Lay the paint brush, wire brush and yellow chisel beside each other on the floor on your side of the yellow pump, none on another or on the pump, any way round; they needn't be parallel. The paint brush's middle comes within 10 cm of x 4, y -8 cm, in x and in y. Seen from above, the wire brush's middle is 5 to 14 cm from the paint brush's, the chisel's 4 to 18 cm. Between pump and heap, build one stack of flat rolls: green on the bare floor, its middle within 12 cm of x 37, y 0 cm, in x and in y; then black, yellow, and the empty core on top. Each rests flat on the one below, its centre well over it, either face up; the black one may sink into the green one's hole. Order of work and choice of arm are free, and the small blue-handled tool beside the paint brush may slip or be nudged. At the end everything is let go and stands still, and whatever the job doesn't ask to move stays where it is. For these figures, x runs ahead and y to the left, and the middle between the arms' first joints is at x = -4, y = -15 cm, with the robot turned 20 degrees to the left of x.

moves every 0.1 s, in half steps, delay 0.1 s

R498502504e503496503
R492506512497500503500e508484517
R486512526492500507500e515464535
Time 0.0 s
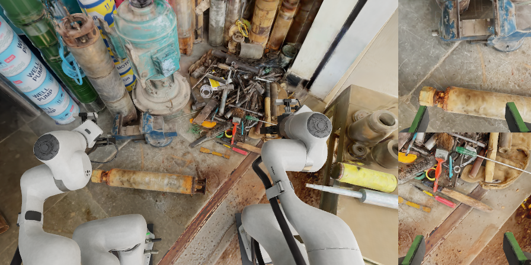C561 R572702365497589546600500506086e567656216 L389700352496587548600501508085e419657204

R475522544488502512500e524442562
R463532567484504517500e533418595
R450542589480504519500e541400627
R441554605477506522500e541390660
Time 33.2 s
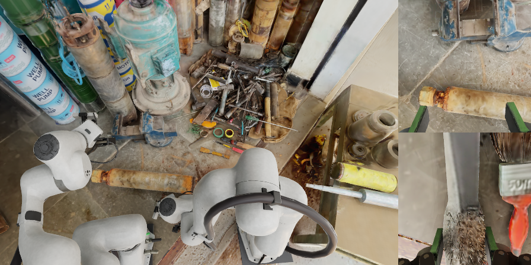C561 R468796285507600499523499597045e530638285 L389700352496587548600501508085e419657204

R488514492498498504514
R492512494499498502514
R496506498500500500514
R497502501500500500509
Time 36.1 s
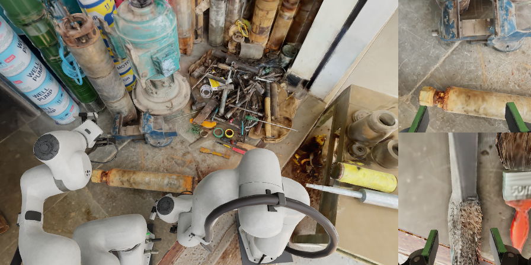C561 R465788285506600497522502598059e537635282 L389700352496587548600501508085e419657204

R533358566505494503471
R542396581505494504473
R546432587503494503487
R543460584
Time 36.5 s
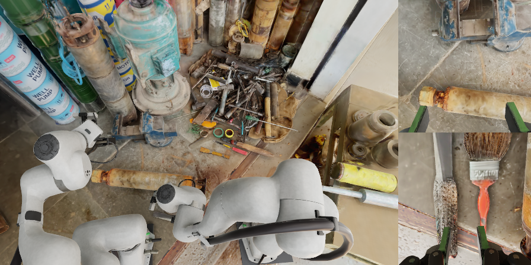C561 R470770296504600500518499598031e554631273 L389700352496587548600501508085e419657204

R539480582497496501500
R535490582497494501500
R532492583497494501500
R533492586499492502500
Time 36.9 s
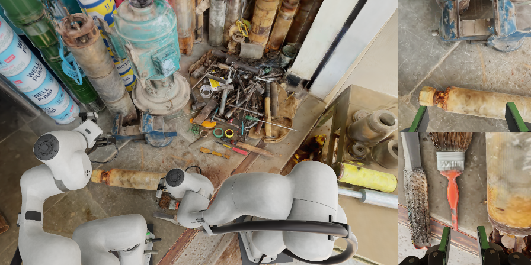C561 R476769309504600499515500599031e559630273 L389700352496587548600501508085e419657204

R532492589500492500500
R532492589502492501500
R531494591502492501500
R529494595502492501500
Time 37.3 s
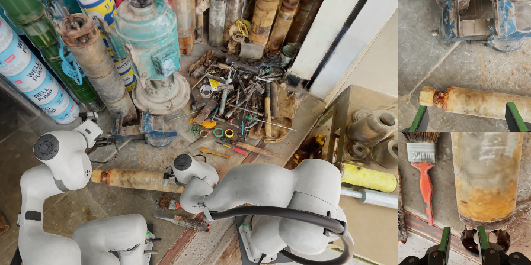C561 R482768322503600498512501599031e559630275 L389700352496587548600501508085e419657204

R526494596504492502500
R523498599504492502500
R519502601504492502500
R519506603502490501500
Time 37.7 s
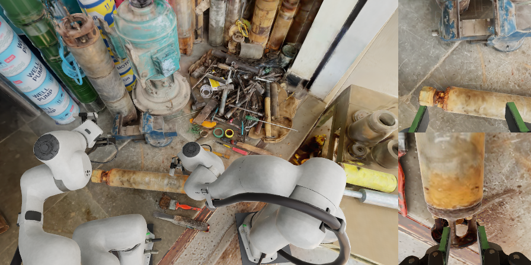C561 R488767335502600499508501600031e560630277 L389700352496587548600501508085e419657204

R518516605503490499500
R516524609501492498500
R516532609501492498500
R515538610501492498500
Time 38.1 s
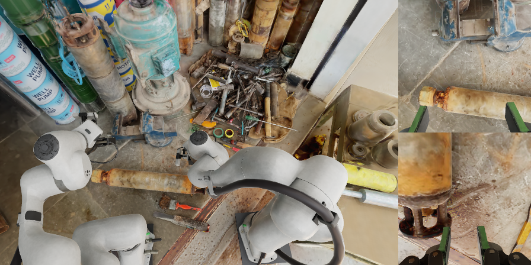C561 R493767347500600500504500600031e559630281 L389700352496587548600501508085e419657204

R517544611501492498500
R517546611502492496500
R518550609502492496500
R518552609500492496500
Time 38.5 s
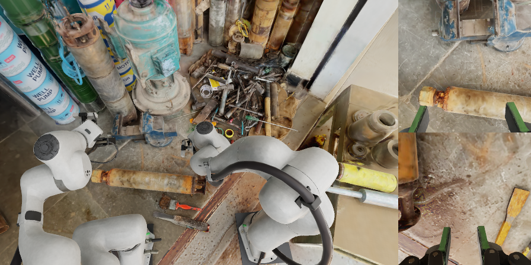C561 R498771361499600500500500600031e554632289 L389700352496587548600501508085e419657204

R518554609499492497500
R518554609501492498500
R514552603
R511550591500496500500
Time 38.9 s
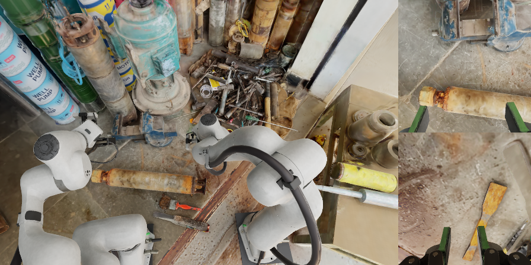C561 R503777374500600500495500600031e549634298 L389700352496587548600501508085e419657204

R505544579
R498536561
R497532554500498500500
R498528547
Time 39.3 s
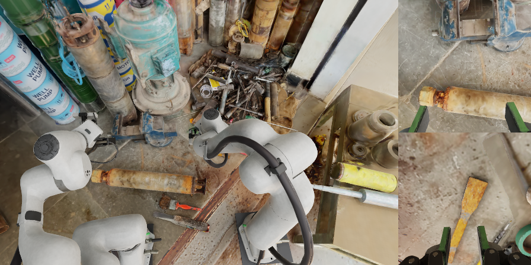C561 R505780381500600500494500600031e546637304 L389700352496587548600501508085e419657204

R499526546
R500526544
R499526541500500500500
R499528541
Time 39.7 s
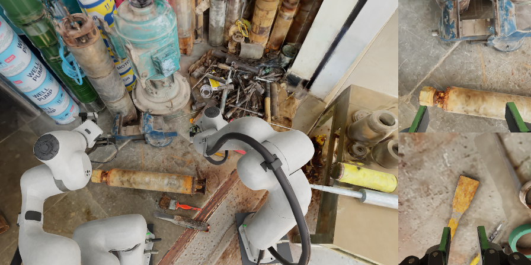C561 R506781385500600500493500600031e545638306 L389700352496587548600501508085e419657204

R498526539
R497526536
R498526534500500500500
R496524529
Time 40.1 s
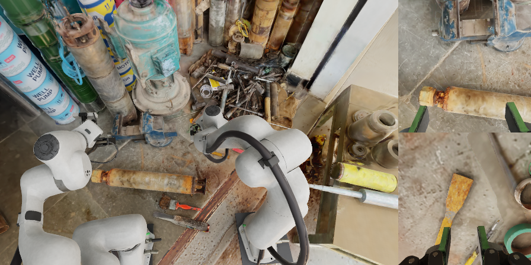C561 R507782387500600500492500600031e545639308 L389700352496587548600501508085e419657204

R495522526
R494520523
R492518523
R493518519
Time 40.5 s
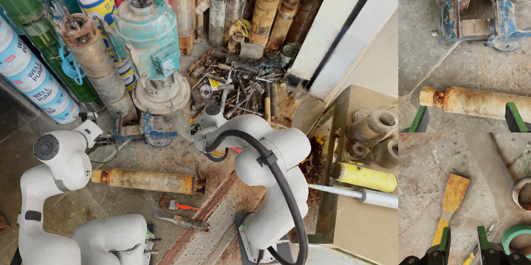C561 R507783388500600500492500600031e544640309 L389700352496587548600501508085e419657204

R496514514
R497508507
hold
R499496497
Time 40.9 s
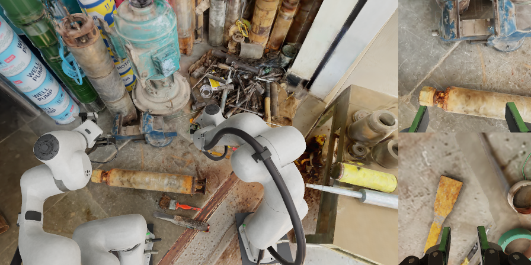C561 R506786391500600500493500600031e542641312 L389700352496587548600501508085e419657204

R498494495
R499494493
R501494494
R501494494
